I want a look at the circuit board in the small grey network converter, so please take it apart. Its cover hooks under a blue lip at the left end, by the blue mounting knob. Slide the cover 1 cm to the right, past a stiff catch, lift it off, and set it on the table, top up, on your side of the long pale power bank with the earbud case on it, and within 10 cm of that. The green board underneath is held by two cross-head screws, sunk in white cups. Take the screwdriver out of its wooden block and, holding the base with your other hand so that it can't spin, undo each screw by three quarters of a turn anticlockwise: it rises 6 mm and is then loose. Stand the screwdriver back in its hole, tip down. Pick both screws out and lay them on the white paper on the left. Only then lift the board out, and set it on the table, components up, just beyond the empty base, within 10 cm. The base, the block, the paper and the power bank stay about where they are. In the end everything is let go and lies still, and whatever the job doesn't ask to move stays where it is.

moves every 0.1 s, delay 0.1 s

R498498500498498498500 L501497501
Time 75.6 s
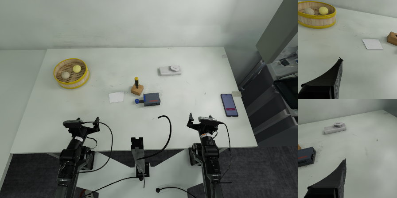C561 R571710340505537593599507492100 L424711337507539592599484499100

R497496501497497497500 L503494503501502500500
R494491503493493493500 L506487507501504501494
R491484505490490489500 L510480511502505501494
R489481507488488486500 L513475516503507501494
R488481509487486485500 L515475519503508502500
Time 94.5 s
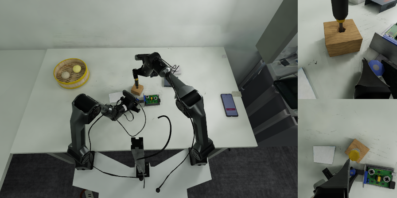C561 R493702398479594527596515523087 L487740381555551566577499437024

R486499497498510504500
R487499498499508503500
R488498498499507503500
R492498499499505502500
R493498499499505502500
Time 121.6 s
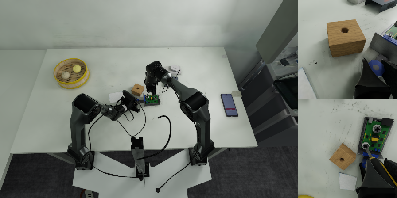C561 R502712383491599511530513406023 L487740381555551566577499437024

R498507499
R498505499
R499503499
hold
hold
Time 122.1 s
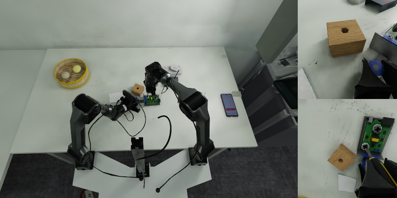C561 R502714383491599510531512406023 L487740381555551566577499437024

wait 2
R500503500501497499490
R500506500501495499490
R500508500501495499490
R501509501501496499490
R502509501
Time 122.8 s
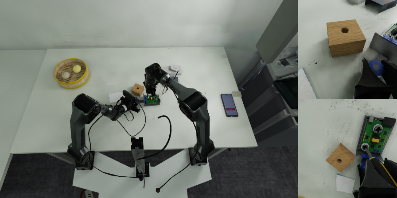C561 R502716382491599510534512407023 L487740381555551566577499437024

R504508500
R504506500
R501506501
R499507503
R499507503
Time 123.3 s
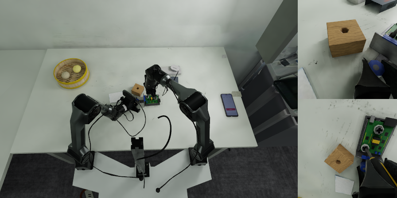C561 R502717382491599511535513407023 L487740381555551566577499437024

R499506502
R499506503
R499507502
R500507502
R500506502
R500506502
R501505501
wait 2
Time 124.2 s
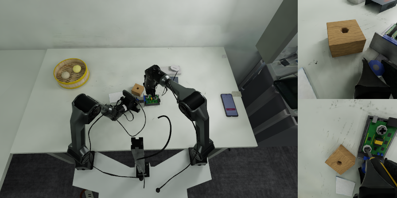C561 R501719383491599511535514407023 L487740381555551566577499437024

R501501499501478497490
R501500499504456494490
R500500499506439491490
R500500499506434491490
R500500499506432491490
R500500499506432490490
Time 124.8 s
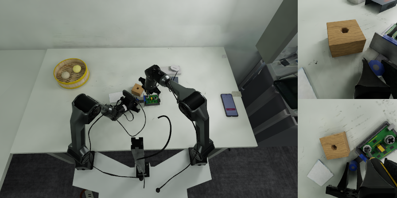C561 R501718382492599511590512459023 L487740381555551566577499437024

R501500499506432490490
R501500499506432491490
R500500499506431491490
R501500499506431491490
R501500498506432491490
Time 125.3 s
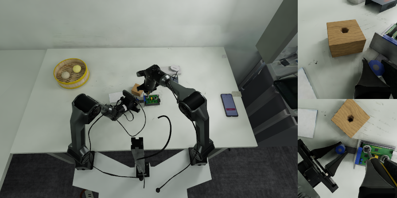C561 R502718382492599511585500553023 L487740381555551566577499437024

R501500498506432491490
R501500498506432490490
R501500498506432491490
R501500499506432491490
R501501499506432491490
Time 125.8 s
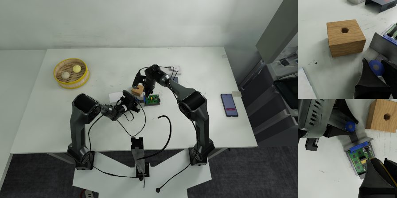C561 R503718382492599512503488599023 L487740381555551566577499437024

R501500498506433491490
R501500499506433491490
R501500499506432491490
R502500499506432491490
R502496499504458494490
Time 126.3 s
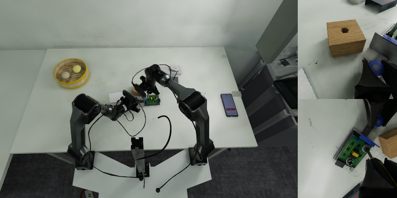C561 R503717383492599512418486556023 L487740381555551566577499437024

R501493499501483497490
R501489499
R501486500
R501484500
R501483500
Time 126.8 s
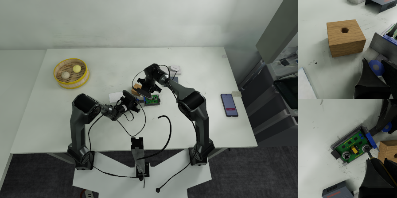C561 R503717384493599511410489542023 L487740381555551566577499437024

R501485500
R501487500
R501488500502502502490
R501488501502502502490
R500489501
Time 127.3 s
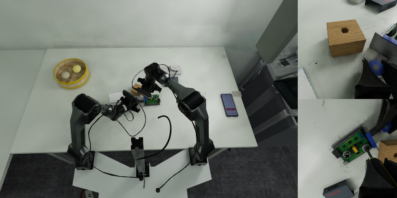C561 R503716383493599511410489543023 L487740381555551566577499437024

R500491501
R500493500
R500496500
hold
hold
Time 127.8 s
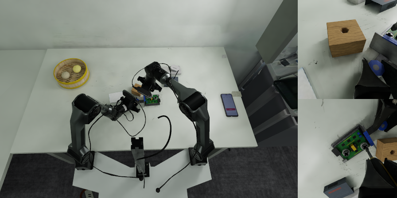C561 R503713384492599512411487543023 L487740381555551566577499437024

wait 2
R500500500498519503490
R500500500496538505490
R500500500494552507490
R500500500494557508490
R500500500494558508490
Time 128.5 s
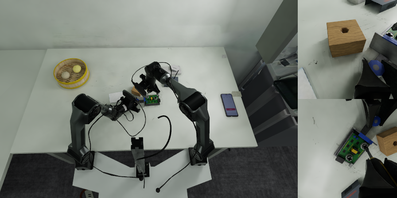C561 R503713383492599512442486580023 L487740381555551566577499437024

R500501500494559508490
R500501500494559509490
R500501500494559509490
R500501500494559508490
R500502499494559508490
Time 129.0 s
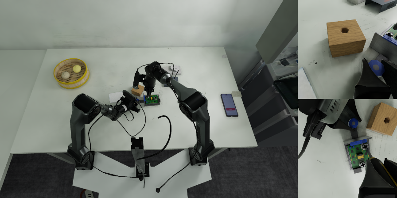C561 R503713382493599511523490597023 L487740381555551566577499437024

R500505499495539506490
R501507499497520503490
R501509499499505501490
R500511500
R501511500
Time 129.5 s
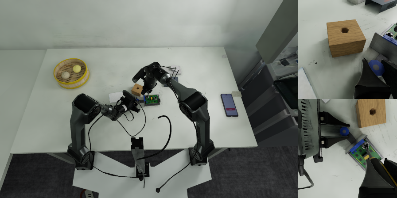C561 R503714381494599510554495584023 L487740381555551566577499437024

R502511499
R502510499
R499508502
R496507504
R496507504
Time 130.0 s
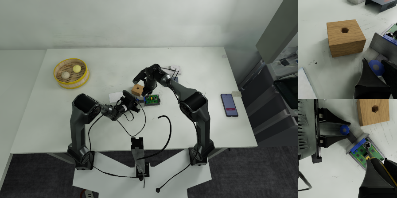C561 R504716381494599510554495584023 L487740381555551566577499437024

R496507504
R496507504
R496507504
R496507504
R497507504
R497506503
R498506502
R498506502
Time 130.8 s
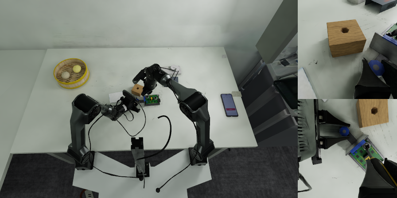C561 R503716381493599511554495584023 L486740381554551566578499437024

R499505502
R499506501
R499506501
R499506501
R499506501
R499506501
R502504498
R503501497
R503501497
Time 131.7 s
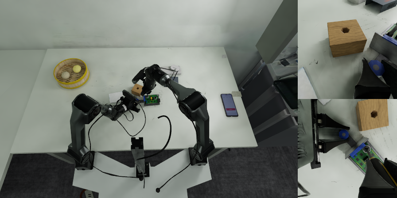C561 R502718382492599512555495584023 L486740381554551566578499437024

R503501497
R502501497
R502501497
R502501497
R502501498
R502501498
R502501498
R502501498
R502501498
R502500498
hold
R501500499502481497490
R501500499504462494490
R500500499505446492490
R500500499506440491490
R500500499506439491490
R500499500506439491490
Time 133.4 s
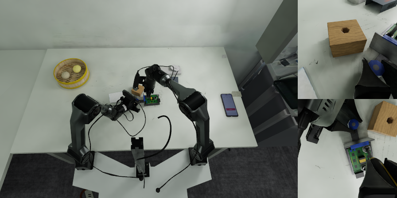C561 R503717383492599512492487599023 L486740381554551566578499437024

R500499500506439491490
R500499500506438491490
R500499500506439491490
R500499501506439492490
R500497501504462495490
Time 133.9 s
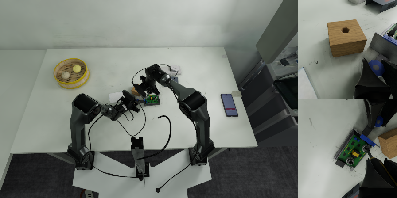C561 R503717383491599512420485558023 L486740381554551566578499437024

R500496501502483497490
R500494501
R500492501
R499490501
R499488501
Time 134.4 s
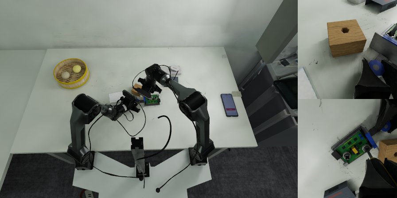C561 R503717383491599511412487545023 L487740381555551566577499437024

R499484501
R499481502
R498482502
R498484503
R497486504503500502490
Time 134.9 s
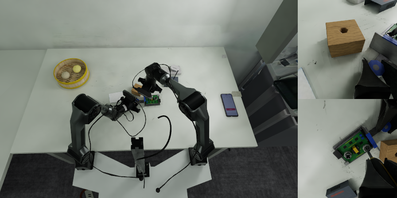C561 R504716382493599509411490545023 L487740381555551566577499437024

R496486506504500502490
R495486506504500502490
R495486506504500502490
R496488505503500502490
R498492503
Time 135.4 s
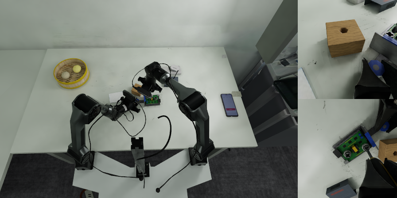C561 R503714383492599510412488545023 L487740381555551566577499437024

R499495501
R499496501
R500497501
R500498500
hold
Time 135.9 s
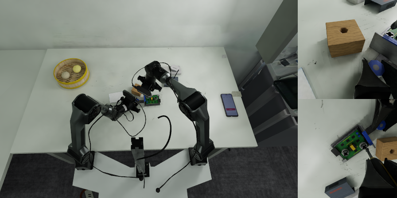C561 R503712384491599511412487545023 L487740381555551566577499437024

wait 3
R500496500501502501490
R499491500502503502490
R493487506504504504490 L500500500500500500514
R487485512505505505490 L500500500500500500513
R477488521506503506490 L500500500500500500516
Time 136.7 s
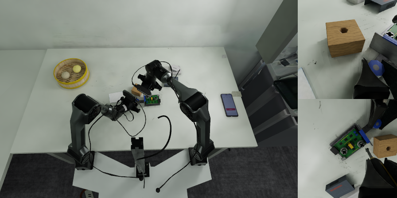C561 R502708385489598515414483548023 L487740381555551566577499437034

R470494526507502506490 L500500500500500500507
R477502519504500503490
R479508516503500501490 L499500499
R479510518503500500490 L498499498
R484509514 L498499498
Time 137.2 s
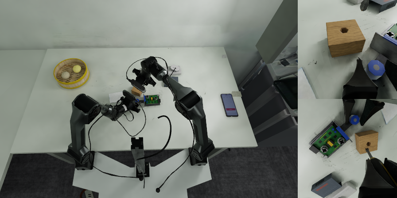C561 R492707393483596522416474548023 L487740381554552566577499437040

R490513509 L494497493
R494515505500501498490 L491494489
R496512504 L493493491
R497509503 L495491492
R498507503 L495491493
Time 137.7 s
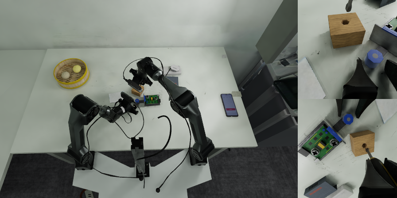C561 R489710395485596522416476548023 L483740377554554565578499437040

R498506502500500499490 L495491493
R498506503 L495491494
R498506503 L496491494
R498505502 L496492494
R499505501 L497492494
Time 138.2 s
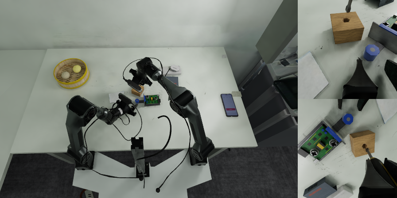C561 R489711395485596522416476548023 L481739374553553566578499437040

R499504501 L498493496
R499504501 L500493498
R499503501 L501494500
L502494500
L502495500
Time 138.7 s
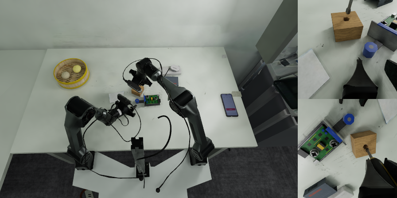C561 R489712395486597522416477548023 L480738373553553566578499438040

L502495500
L501495501
L501497500
hold
hold
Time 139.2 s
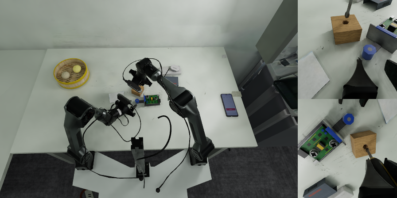C561 R489712395486597522416477548023 L480737373554552566578499437040

hold
R498502500
R497504501
R497507501499500499490
R498509501
R500509501498500498490
R500509500
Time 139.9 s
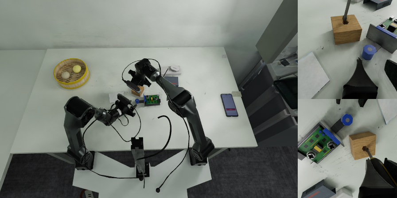C561 R488715396486597522416477548023 L480737373554552566578499437040

R500509500
R501508499
R501507499
R501507499
R501507499
R501507499
R501507499
R501506499
R501506499
R501506499
R501505499
R501505499
R501505499
R501504499
R501504499
R501504499
R501504499
R501504499
R501504499
R501504499
R501504499
R501503499
R501503499
R501503499
R501503499
R502500498
R503497497
R503496497
R503493497
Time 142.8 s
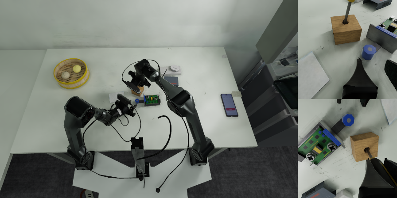C561 R488719395489597519415480549023 L480737373554552566578499437040

R501487500
R499484501502500502490
R499486502
R498489502
R498487502
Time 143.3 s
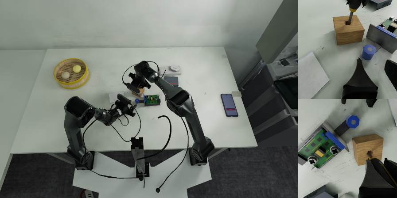C561 R488721395490598518415482549023 L480737373554552566578499437040

R499485502
R499483502
R499483502
R499483502
R499483502
R499484501
R499485501
R499487501
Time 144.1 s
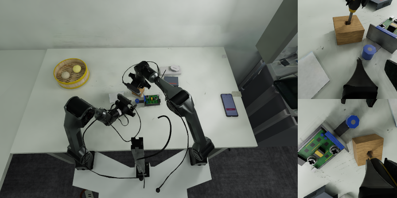C561 R488719395489597519415481549023 L480737373554552566578499437040

R499493501
R499497500
R499498500
hold
hold
hold
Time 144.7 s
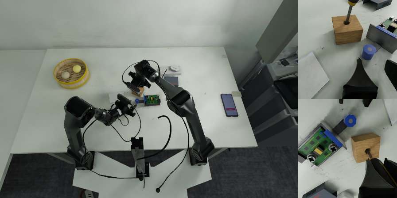C561 R488718396488597520415479549023 L480737373554552566578499437040

hold
hold
R499504501499500499490
R499509501498500498490
R499513502498500498490
R499518501498500497490
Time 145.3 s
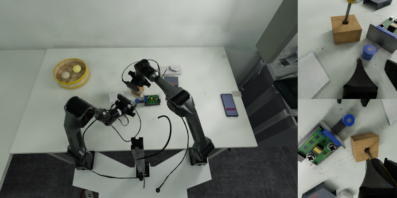C561 R488717396488597520415480549023 L480737373554552566578499437040

R499518500498500497490
R499516500
R499512500
R500510501
R500509501499501499527
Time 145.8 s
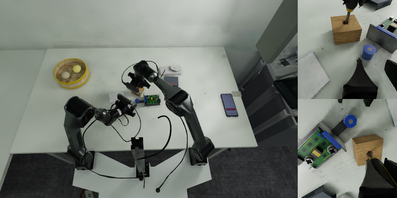C561 R487721396490598519415482549023 L480737373554552566578499437040

R500509501499501499527
R500508500499501499521
R500509500
R500508500
R500505500
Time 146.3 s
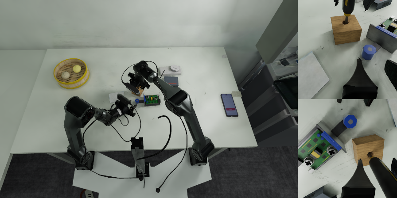C561 R487723396490598518415483550048 L480737373554552566578499437040

hold
R498496502501499501500
R496493503502499502500
R492487506503499504500
R489482508504499505500
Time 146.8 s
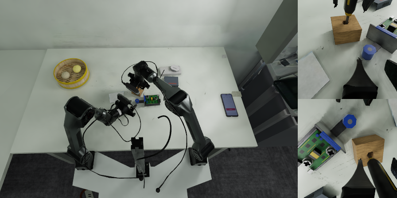C561 R486721397489598519415481550048 L480737373554552566578499437040

R486479509505499507500
R487480507504499507500
R488479505504499507500
R488476505504499507500
R493468501505499507500
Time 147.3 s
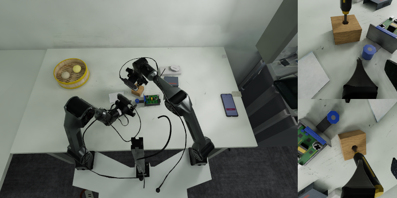C561 R482713401482595526417471548048 L480737373554552566578499437040

R497459497505499507500
R500460495505499506500
R502464494504499505500
R501478494502499503500
R501490495
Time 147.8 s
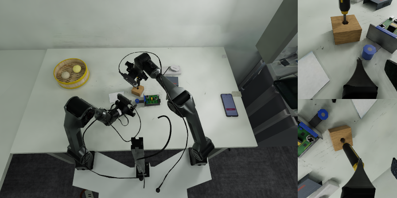C561 R482700402475591534420461545048 L480737373554552566578499437040

R500497495
R500499496
R500499496
R500499496
R500499496
R500499496
R500500498
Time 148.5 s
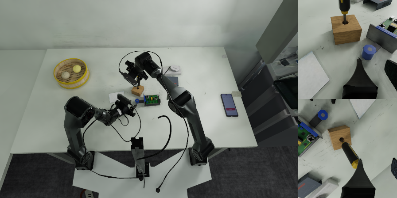C561 R482699401475591533419461545048 L480737373554552566578499437040

hold
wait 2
R506500497 L500495500
R513499494 L500489500
R523498491500501501500 L501483501500501503500
R532497490500502502500 L502480501499502505500
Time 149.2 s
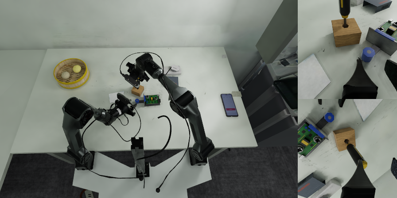C561 R485700397476592530418464545048 L480733373554551567578500437040

R529497495501502502500 L503483502499502505500
R531500497498506503500 L508486503500505509500
R534504497496509504500 L511489504500507512500
R531506498495510504500 L512491503500507512500
R534507499493512504500 L512492503500508514500
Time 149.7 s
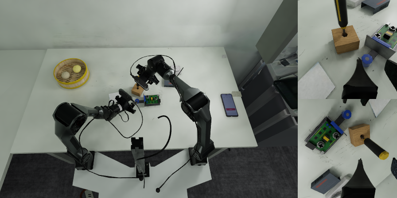C561 R500700393476593527423465553048 L482728374551558563573508433040

R536509499492514505500 L513492503500508515500
R532508499492513504500 L512493503500507514500
R534509499492514504494 L512494502498508514500
R536510498491515505494 L512494502497508514500
R533509497491514504500 L511495501497507512500
